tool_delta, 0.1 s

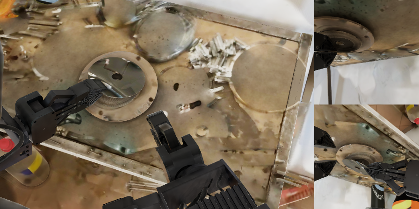R -31 603 242, -31 59 75, -23 -81 55, 23. L -149 640 338, 71 34 62, 26 -94 22, 2. Camera 700, -4 91 42, 100 5 0

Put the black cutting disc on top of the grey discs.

R500500500500500500501 L499500500500499500513
